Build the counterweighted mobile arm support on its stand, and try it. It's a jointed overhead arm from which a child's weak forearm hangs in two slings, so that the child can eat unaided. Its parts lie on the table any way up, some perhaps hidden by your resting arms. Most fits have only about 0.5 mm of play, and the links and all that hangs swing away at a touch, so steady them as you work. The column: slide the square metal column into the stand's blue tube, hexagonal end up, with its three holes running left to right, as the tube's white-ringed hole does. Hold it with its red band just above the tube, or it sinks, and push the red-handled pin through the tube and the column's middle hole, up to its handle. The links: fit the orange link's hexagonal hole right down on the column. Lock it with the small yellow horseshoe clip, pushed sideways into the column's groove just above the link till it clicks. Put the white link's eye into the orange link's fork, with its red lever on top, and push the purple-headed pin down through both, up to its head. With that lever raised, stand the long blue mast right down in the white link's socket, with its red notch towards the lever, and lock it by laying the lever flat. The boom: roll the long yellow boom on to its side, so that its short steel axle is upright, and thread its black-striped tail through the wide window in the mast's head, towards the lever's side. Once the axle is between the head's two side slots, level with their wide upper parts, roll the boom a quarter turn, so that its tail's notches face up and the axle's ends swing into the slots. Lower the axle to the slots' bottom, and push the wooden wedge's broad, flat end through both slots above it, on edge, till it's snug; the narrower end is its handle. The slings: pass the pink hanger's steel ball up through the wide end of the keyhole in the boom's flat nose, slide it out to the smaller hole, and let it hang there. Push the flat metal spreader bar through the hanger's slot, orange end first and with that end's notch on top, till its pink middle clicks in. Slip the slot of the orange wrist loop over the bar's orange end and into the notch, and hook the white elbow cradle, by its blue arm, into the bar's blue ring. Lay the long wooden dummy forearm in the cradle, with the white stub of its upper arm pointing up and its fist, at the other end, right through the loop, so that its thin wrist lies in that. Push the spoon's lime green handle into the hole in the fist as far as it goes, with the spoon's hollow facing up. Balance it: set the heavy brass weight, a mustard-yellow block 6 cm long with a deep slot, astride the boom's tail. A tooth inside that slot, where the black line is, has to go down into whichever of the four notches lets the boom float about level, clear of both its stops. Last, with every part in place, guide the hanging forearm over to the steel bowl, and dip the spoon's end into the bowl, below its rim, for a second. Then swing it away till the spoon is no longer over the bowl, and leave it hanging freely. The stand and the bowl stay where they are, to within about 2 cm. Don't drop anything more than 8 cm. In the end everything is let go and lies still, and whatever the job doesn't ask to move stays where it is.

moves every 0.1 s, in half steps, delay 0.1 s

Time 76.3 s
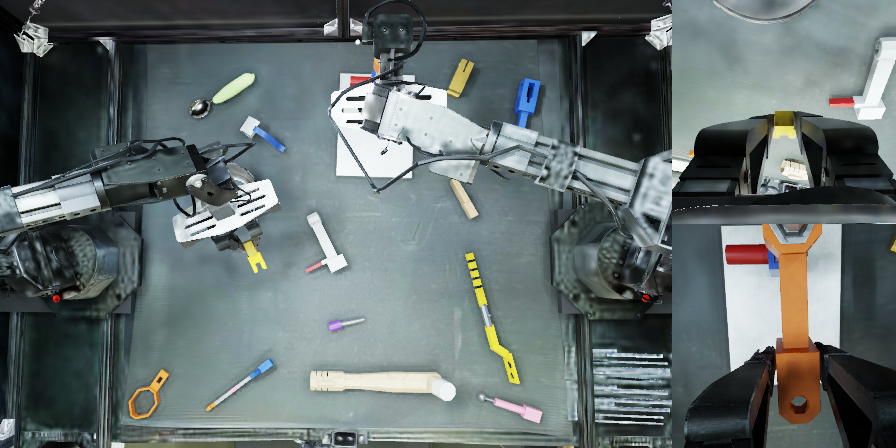C584 R507670307503592538600498498022 L457683261511593464409495458013

R496498501 L546460568506454489490
L542458569506454487490
L538458569506454487490
L534460564506460487490
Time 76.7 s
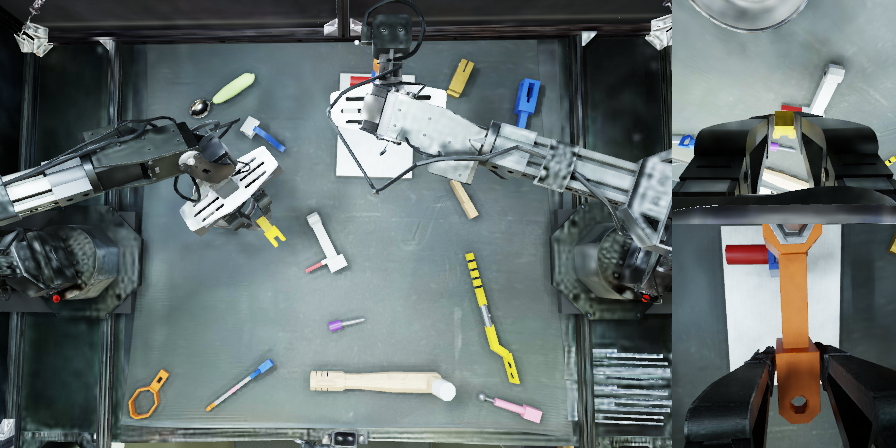C584 R507670307503592538600497498022 L462680271523593471424499435013

L530462553504468488490
L525464546504474490490
L521466541504478490490
L519468538504480490490
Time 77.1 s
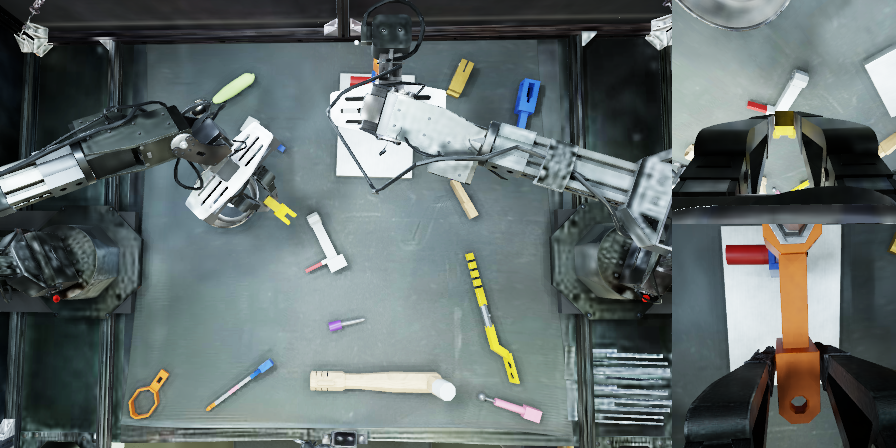C584 R507670307503592538600497498022 L465677278531592476438501422013

L516470535503484492490
L516470530503486492490
L515474526503488492490
L515474526503488492490
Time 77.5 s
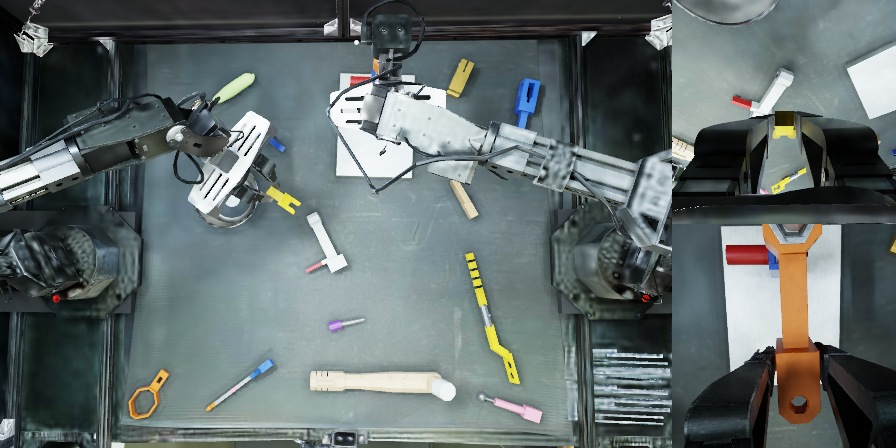C584 R507670307503592538600497498022 L466675281534591479444502417013

L516472528503486492490
L513474527503488492490
L511476523506492493490
L511476517506496493490
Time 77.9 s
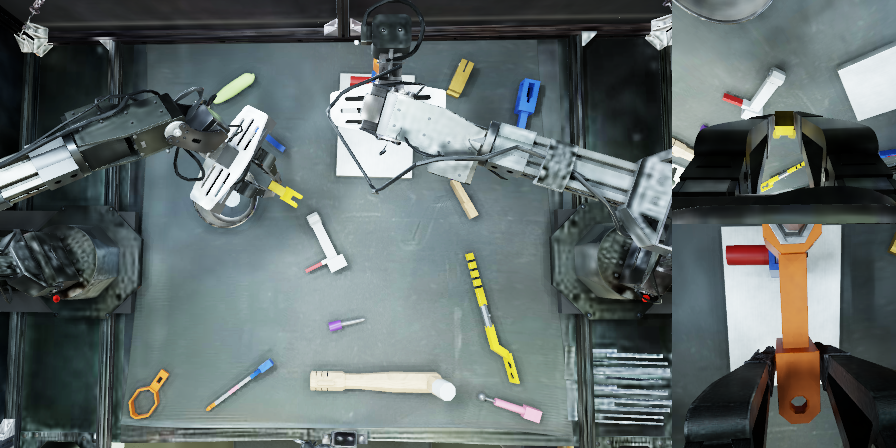C584 R507670307503592538600497498022 L466674283536591480449502414013

L510476515504496494490
L511478513504498494490
L510478513504498494490
L510478513504498494490
L510478513504498494490
L510478513504498494490
L510478513504498494490
L506484510
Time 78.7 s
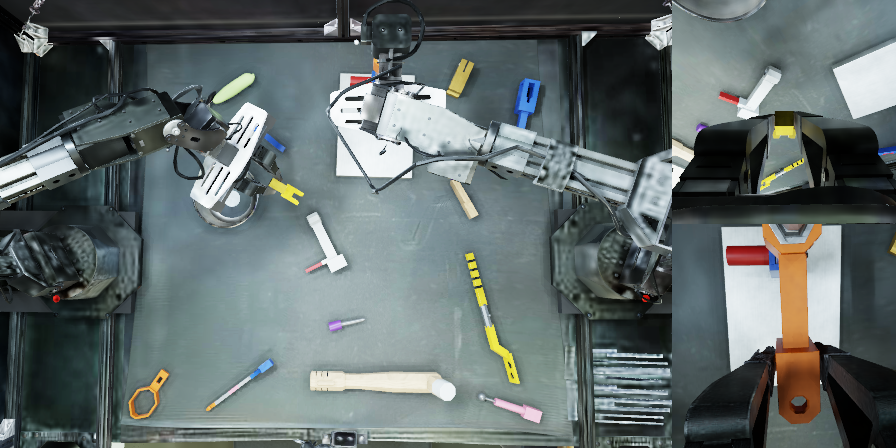C584 R507670307503592539600497498022 L467673284537591481449503414013

L506486509
L506486509
L506486509
L506486509
L506490509
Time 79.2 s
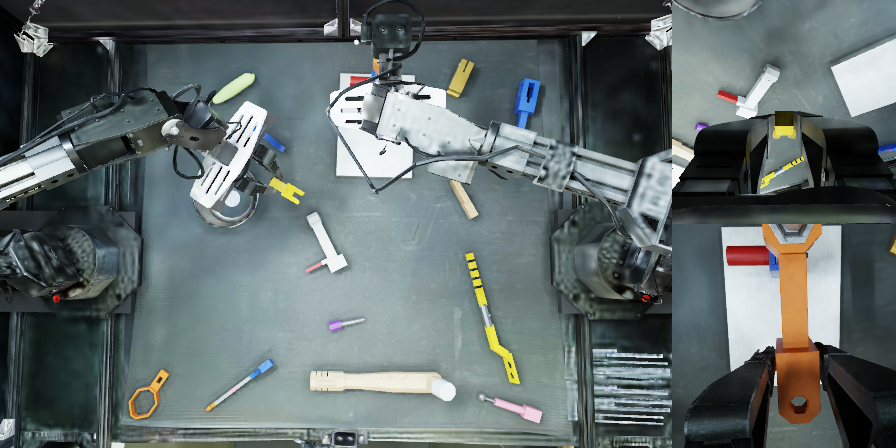C584 R507670307503592539600497498022 L467672284538591482449504414013

L504494505
L501496504
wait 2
R499498498501500502526 L518490525499484498490
R502500499500500500526 L535482551500470496490
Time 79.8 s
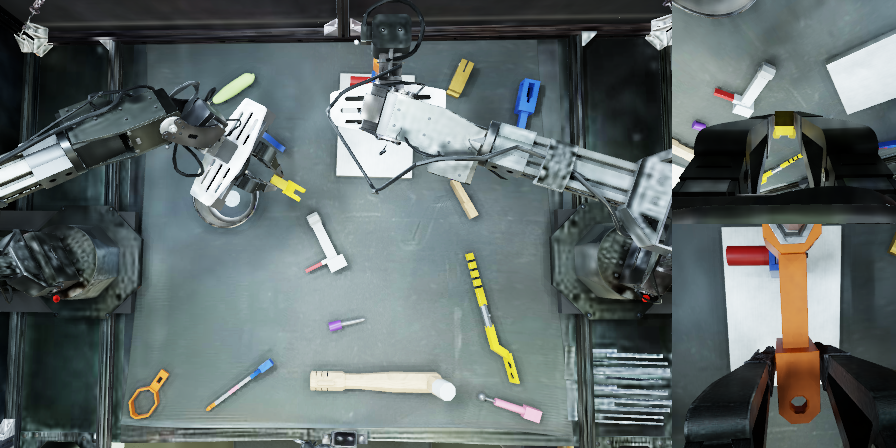C584 R507670307503592539600497498024 L468671285539590483451505413013

R502500499500500500521 L532490548500472496490
R503498497 L533492551499470496490
R502496495 L538488558498466494490
R502496495 L532492548498474494490
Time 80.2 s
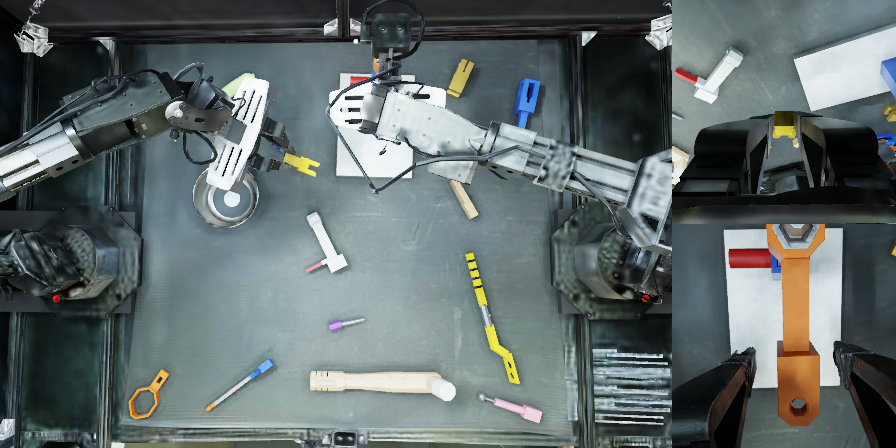C584 R506670308503592539600497499046 L473668294545589491468506405013

R502480488 L531490552498472494490
R502466482 L536488559497466493490
R499466481 L530490548498474494490
R502450478498502505500 L530490553497472493490
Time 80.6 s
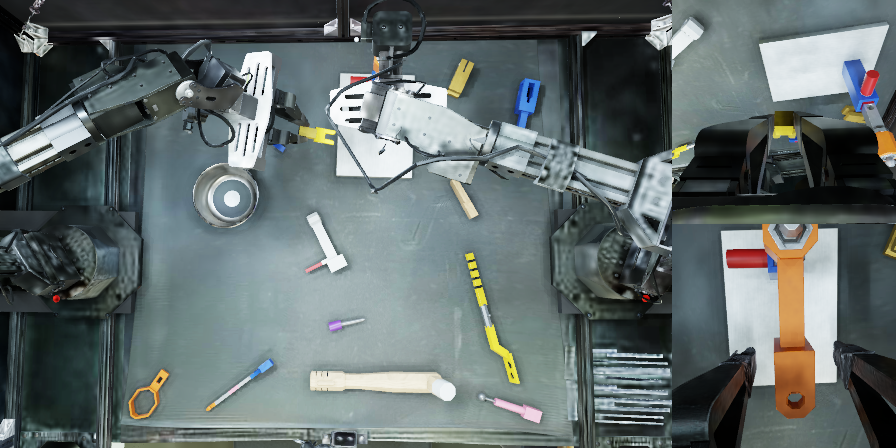C584 R507667307504592539600496498046 L478665303550587498487506401013

R505434474495504509500 L533484562496466491490
R506442478497504508500 L527488552497474493490
R512438482493508516500 L526486554499474492490
R521430487489514522500 L529486562496468491490
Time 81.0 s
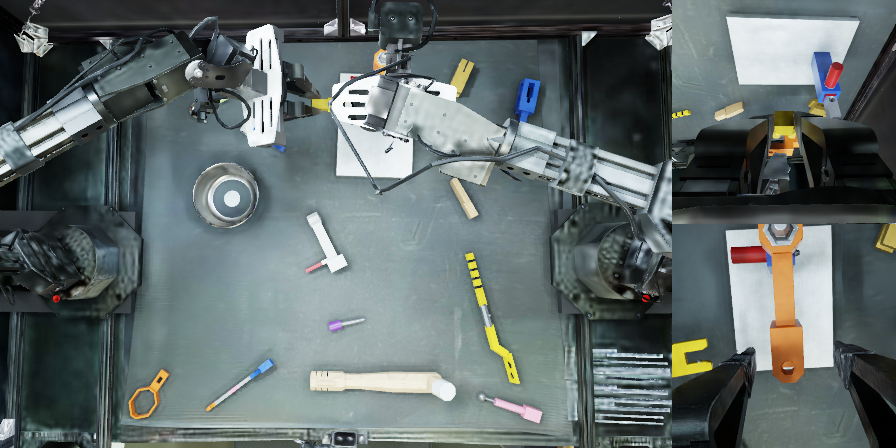C584 R507659305502593538600500495046 L483662312553584506504504400013

R520436490491512521500 L524488551496474491490
R530444499485516523500 L525492548498476490490
R534448499480520525500 L531492550498476490490
R539476506472524522500 L529500540497482493490
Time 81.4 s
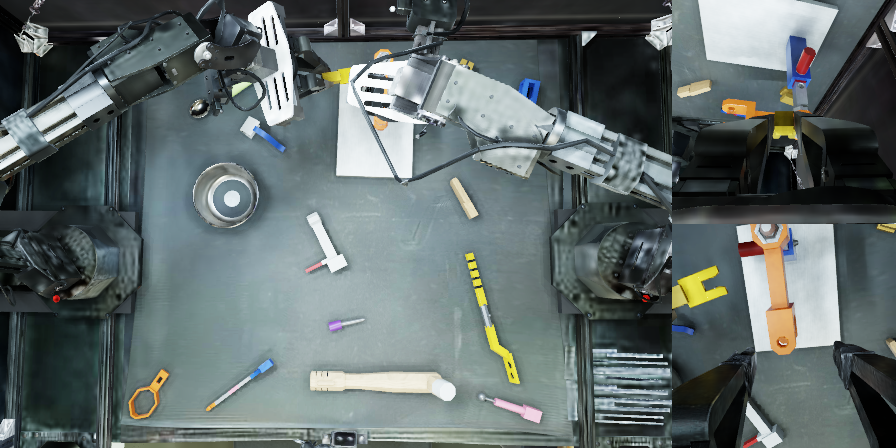C584 R510648303492595532598512487046 L487660320557581513521501402013

R540510510466524518500 L524506527498488494490
R536542509462524513500 L514506514499494498490
R532554509459524512500 L509504507
R530556510459526512500 L507502502
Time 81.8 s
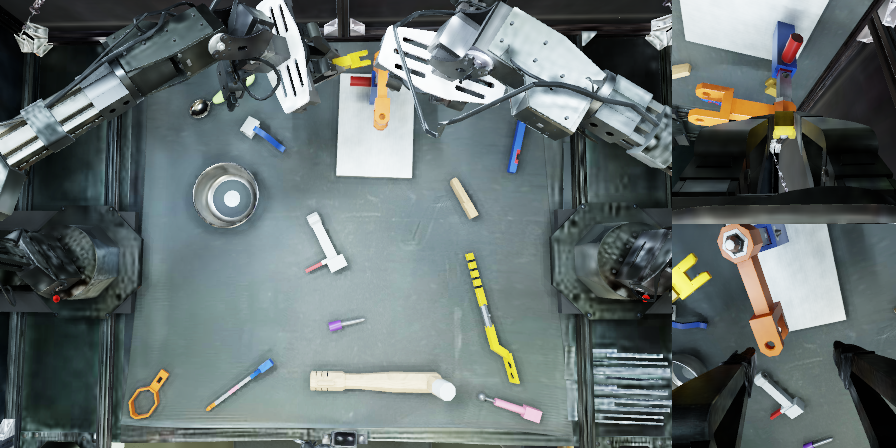C584 R516649307485598516593519470046 L490660325558580516528499404013

R528554510459526512500 L504502500
R525552509460526514500 L504502499
R523550508464524512500 L504502499
R517540504473518508500 L504502499
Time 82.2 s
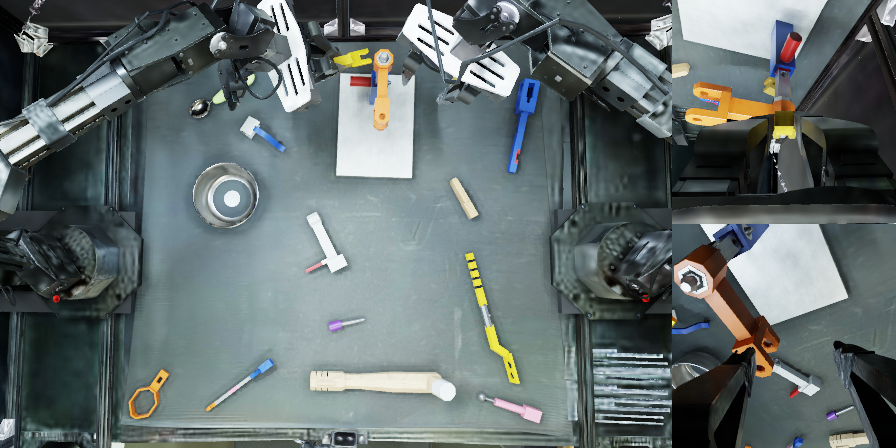C584 R520655310478597498585518451046 L490660325558580517528500404013

R513534501475516508500 L504502499
R511532500478514509500 L504502499
R512530502478514509500 L504500499
R512528502480514508500 L503498497
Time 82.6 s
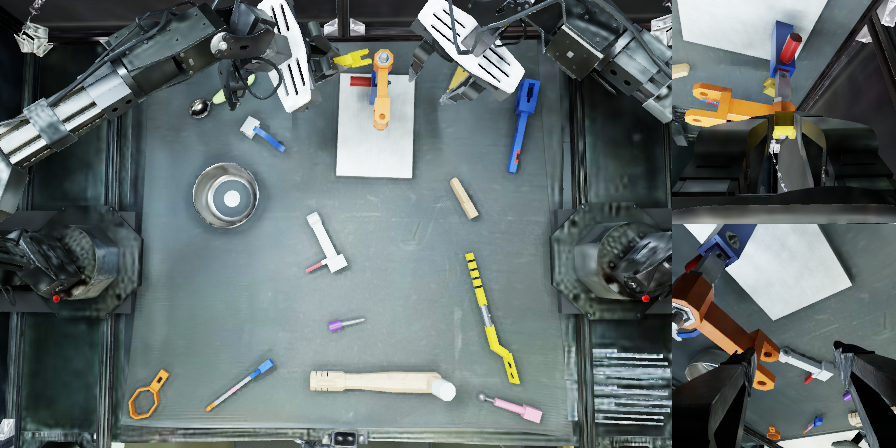C584 R522658313471595489579517441046 L490661325558580516528500404013

R512528502481512506500 L503500497
R510526503481512506500
R510522503481512507500 L503500497
R508520499485508506500
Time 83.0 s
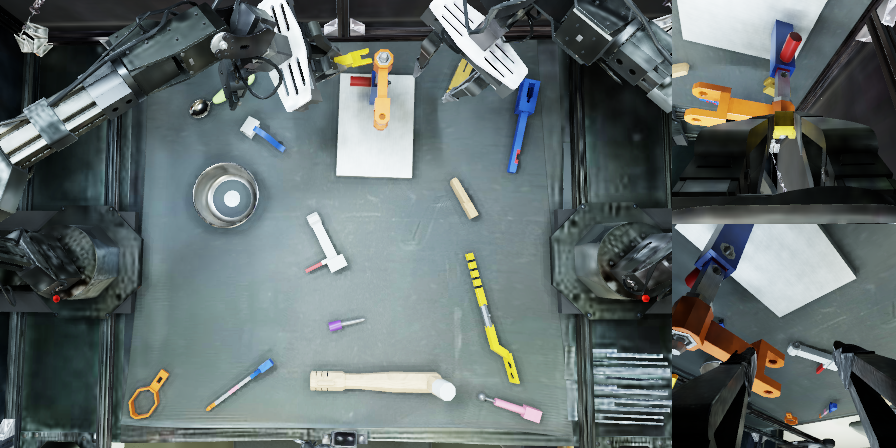C584 R524660315466593484573515433046 L490661325558580517528499404013

R505518496488506503500 L503500497
R503516492492502501500
R502514493493500498500
R502514493493500498500
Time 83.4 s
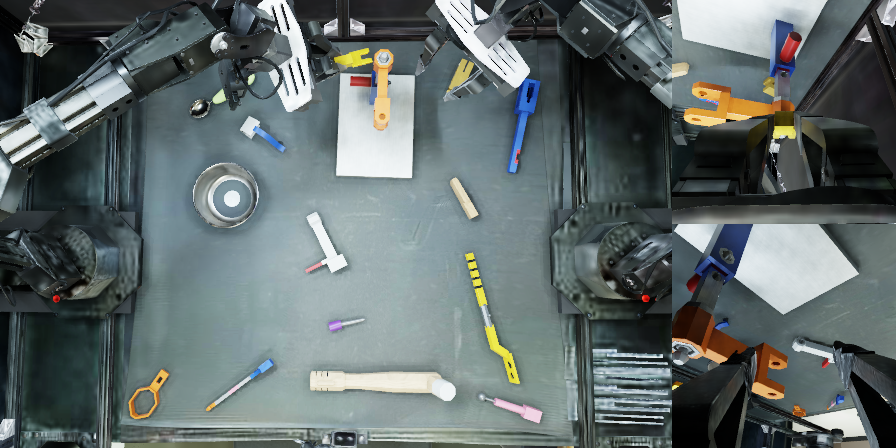C584 R524660315464591482571515431046 L490661325558580517528499404013

R502514493494500500500
R502510493
R502512495
R502512493
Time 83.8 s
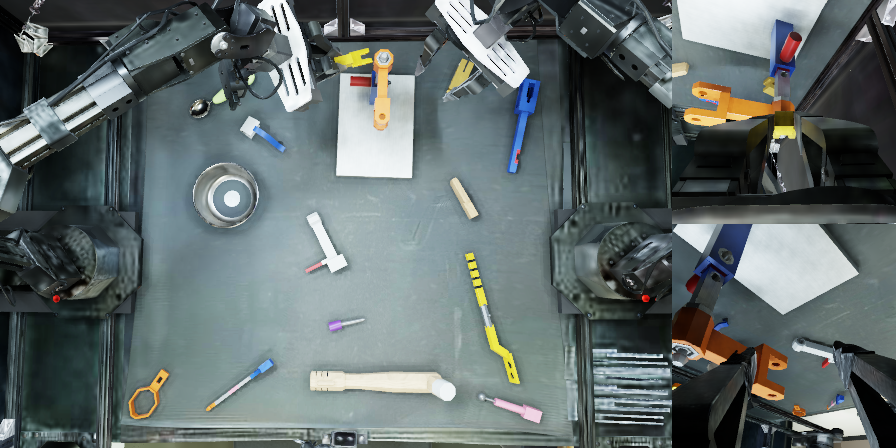C584 R524661315464591482571515431046 L490661325558580517528499404013

R502512493
R502512493
R502512493
R504510494
R502510495
R503508497
R501506497
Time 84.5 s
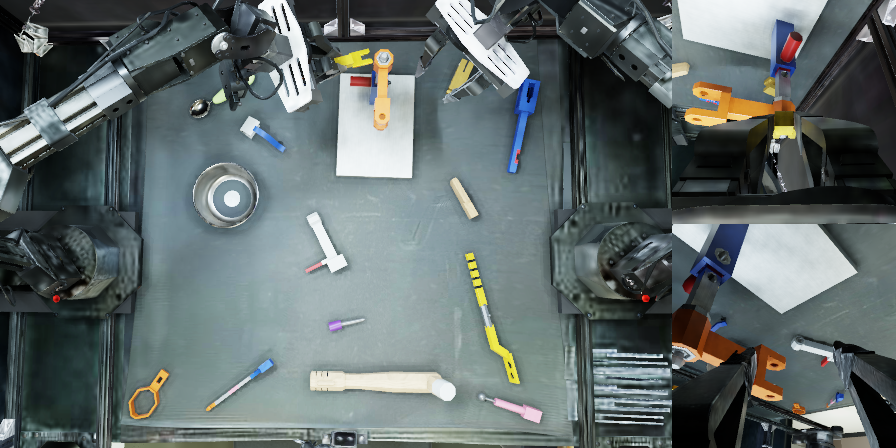C584 R524661315463591481571514431046 L490661325558580516528499404013

R501506497
R501506497
R501506497
R501506497
R501506497
R503504497
R503504497
R501504497
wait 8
L511494506502508499490
L519490510504514500490
L515490511504510500490
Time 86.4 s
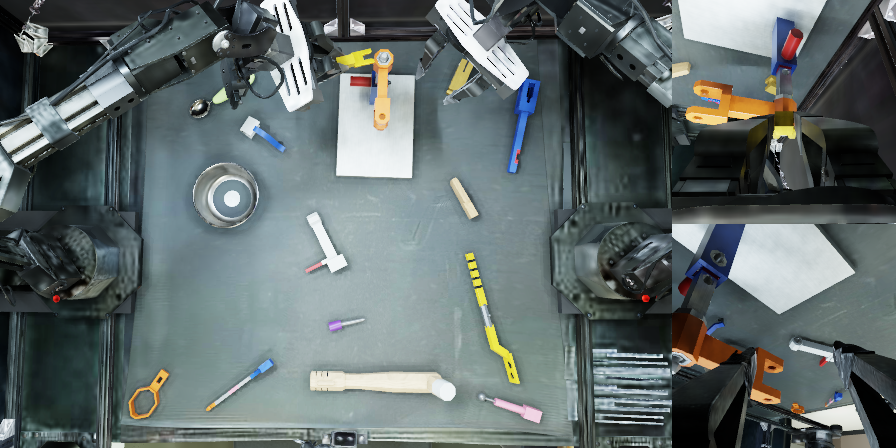C584 R524662315464591480571513430046 L492660325558580515525500403013

L511498511504510500490
L509506512503510503490
L506508510503508503490
L502506510
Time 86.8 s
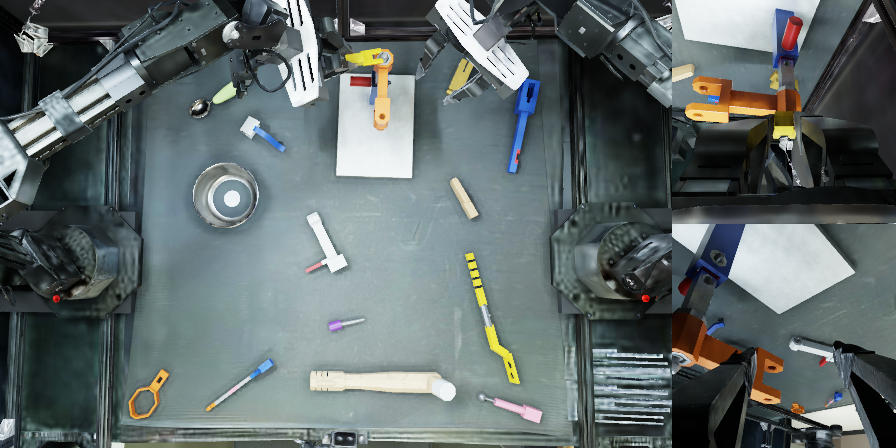C584 R524662315464591480571513430046 L494660326558580513519503402013

L497508508
L494510507501500502490
L491516506
L489522504497500503490
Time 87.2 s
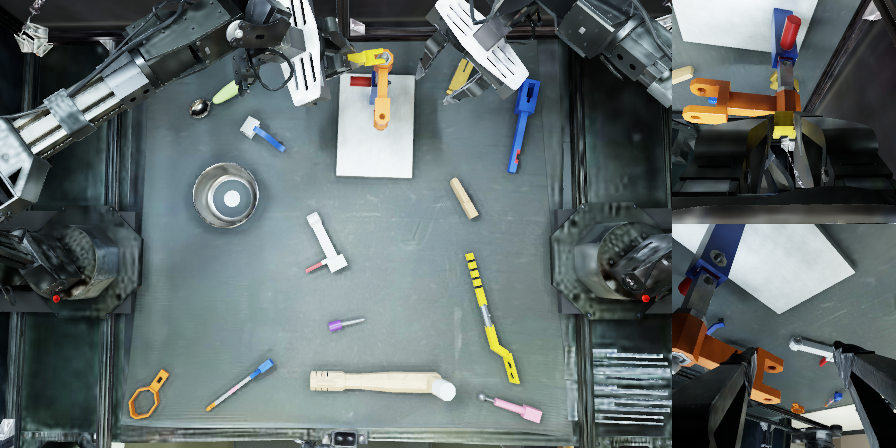C584 R524662315464591480571513430046 L495660326558580513517504402013

L488522503
L489518504
L487514505
L488514507
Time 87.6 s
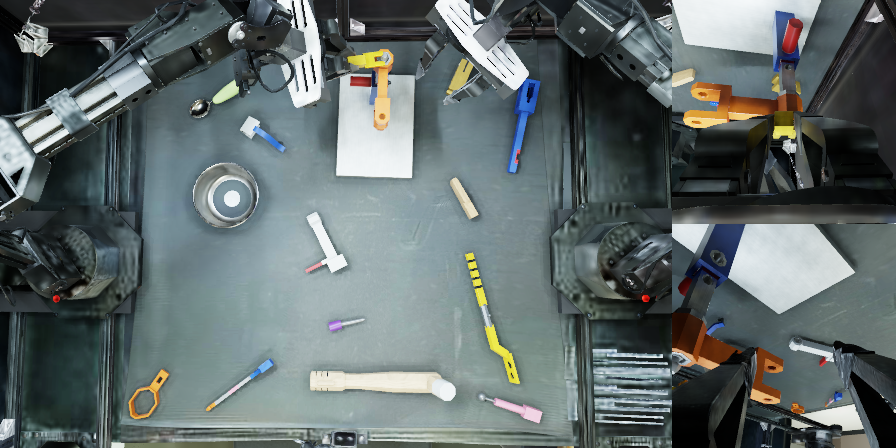C584 R524662315464591480571513430046 L495661326558580512517503401013

L488512507
L488512507
L488512507
L490512506
L490512506
L491508506
L494506502
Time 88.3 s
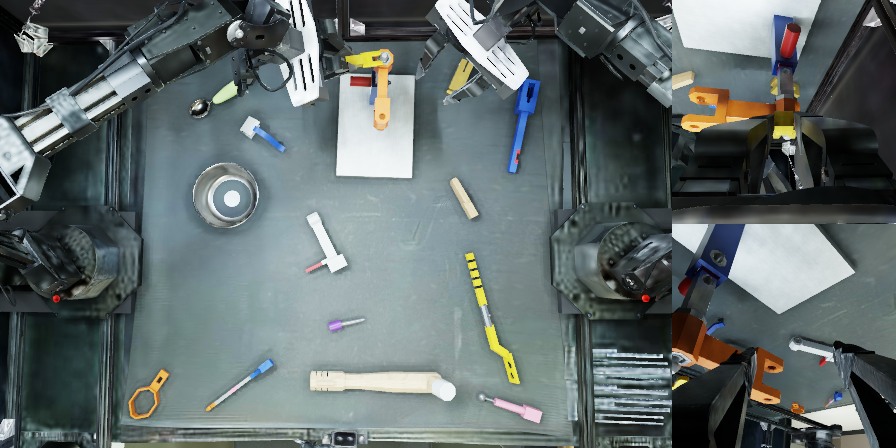C584 R524662315464591480571513430046 L494662327558581512517503402013

L497504499
hold
hold
hold
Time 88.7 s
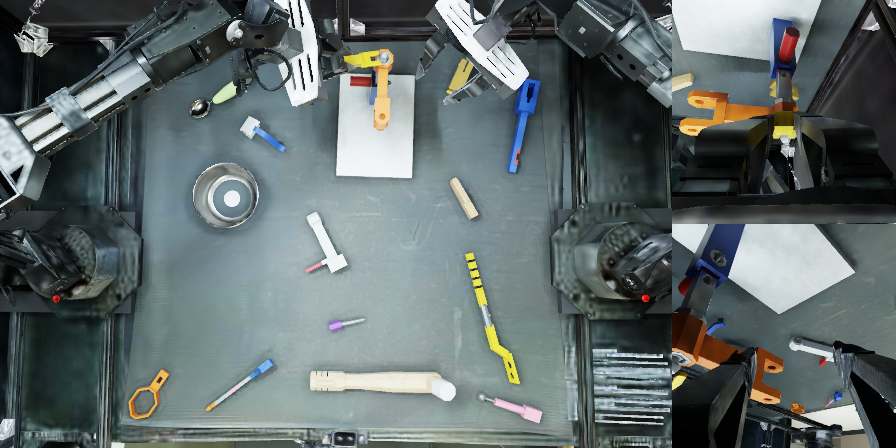C584 R524662315464591480571513430046 L494663327557581512517503402013

L499490498499496496490
L497480499499494492490
L499480498499496492490
L498478501499496492490
L498490501499498496490
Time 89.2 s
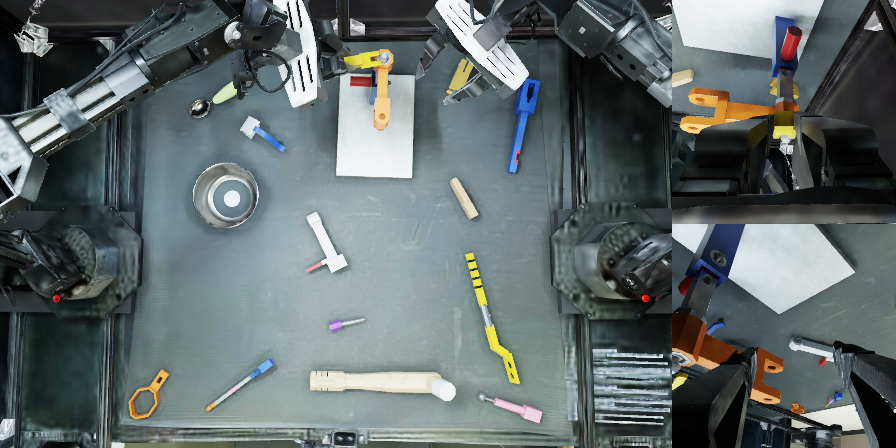C584 R524662315464591480571513430046 L494663326559580512519501402013

L498496501
L498502501498498501490
L500504500
hold
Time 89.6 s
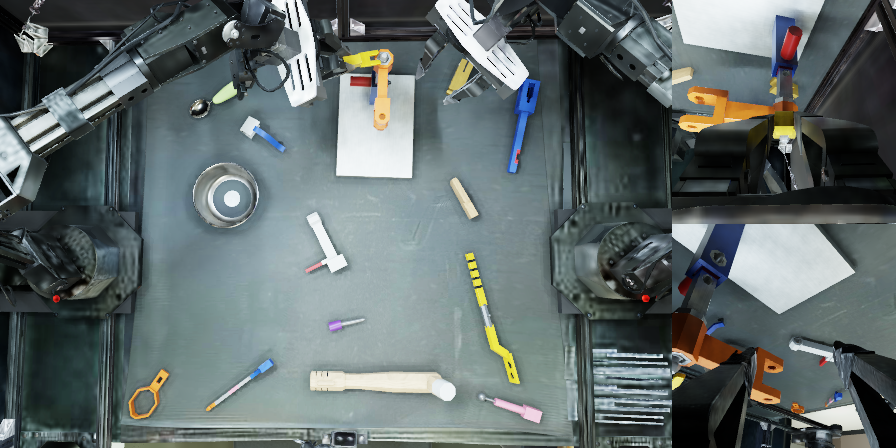C584 R524662315464591480571513430046 L494663327559580512520500402013

hold
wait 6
L502504499
L502510499
L502510499
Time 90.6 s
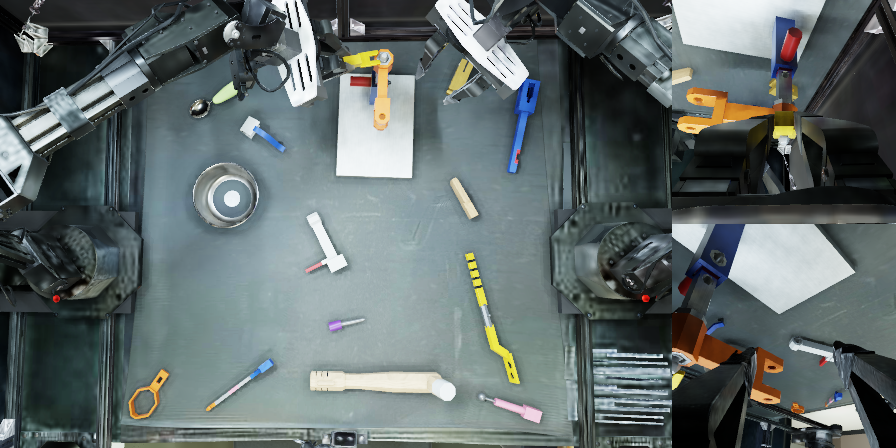C584 R524662315463591480571513430046 L494664327559580512520500402013

L503506501
L503502497
L503502497
hold
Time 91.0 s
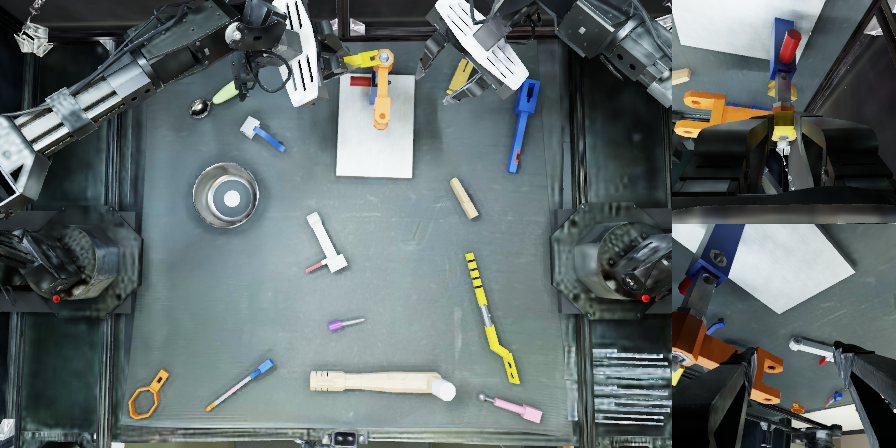C584 R524662315463591480571513430046 L494665327559580512521500402013

L503502497
L503502497
hold
L503502497
L503502497
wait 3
L506502500499502498490
L513504501
L516506502500502496490
L518502502500502494490
L522500500501502491490
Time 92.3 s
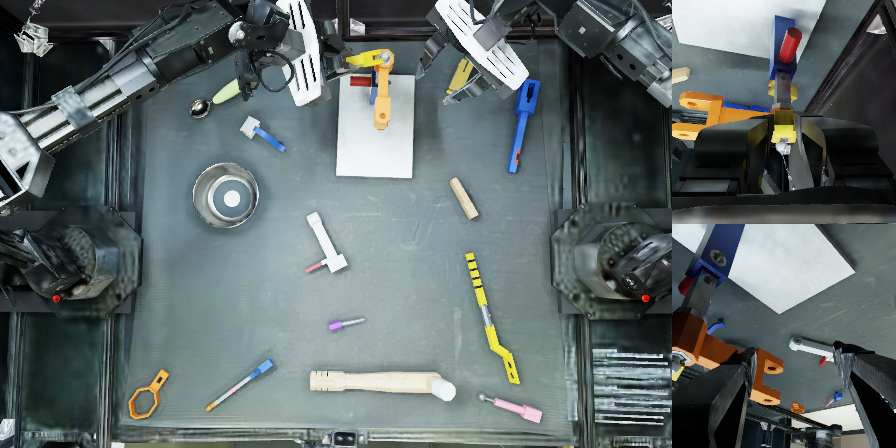C584 R524662315463591480571513430046 L495666328560579512521499402013

L522498500500502494490
L525492497502502493490
L525490492502504493490
L530488490501502491490
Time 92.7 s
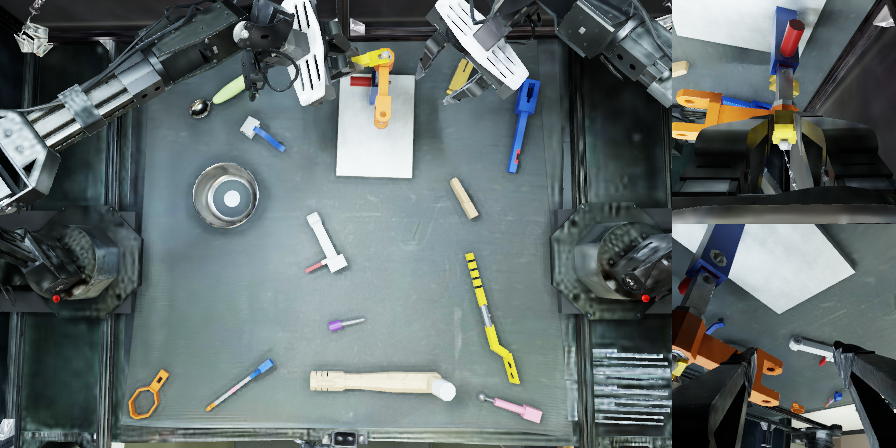C584 R524662315463591480571513430046 L497666328563577511520498402013

L533482487501502491490
L531484486501502491490
L530482484501504491490
L526482483502504493490
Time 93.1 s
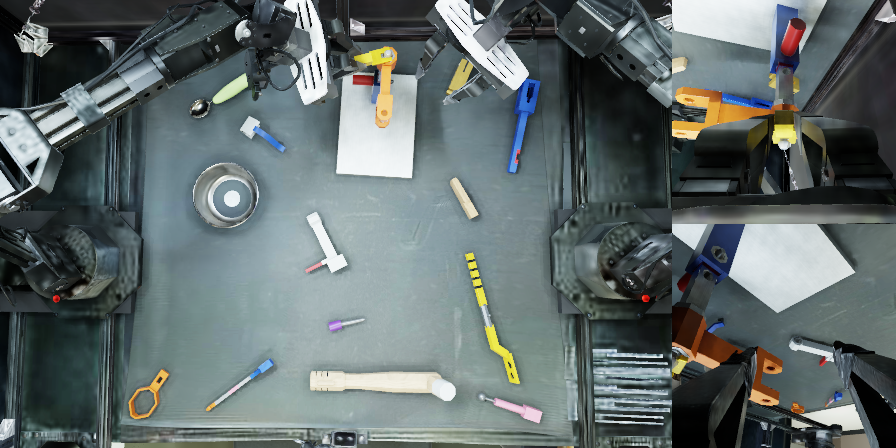C584 R524662315463591480571513430046 L498667328564576511520497402013

L524482484502502493490
L518486486500502496490
L515488488
L510490492501502497490
L505494491
L502496493500502500490
L500496494
L500496496
L500496496
L502496493
L500496496
L502496493
L502496493
L500496496
L500496496
L502496493
L502496495
L502496493
L502496495
L500496496
L500496496
L500496496
L502496495
L502496495
L500496496
L500496496
L500496496
L502496495
L500496496
L500496496
L500496496
L502496495
L500496496
L500496496
L500496496
L500496496
R513506499492504512491 L499498498
R523514497482508524491 L500500500
R534512504479516534494
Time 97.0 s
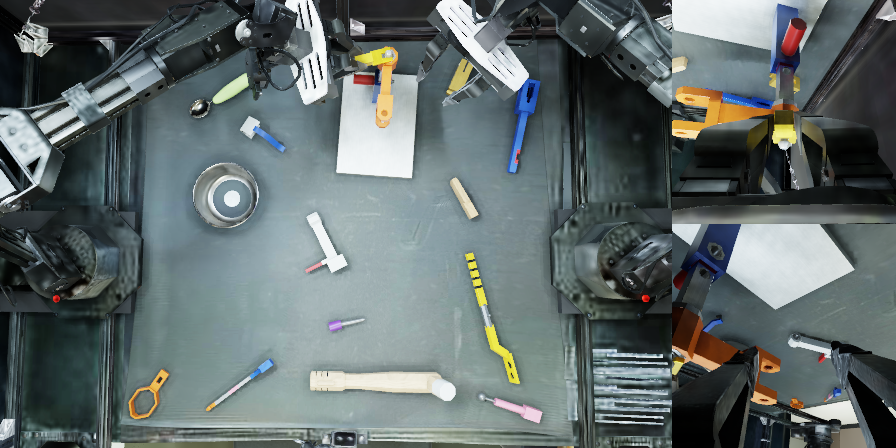C584 R525663314460589477570513430041 L498667328564576511519498402013

R535504508481520538500
R532496509486524540500
R530494512488526539500
R523492515491528538500
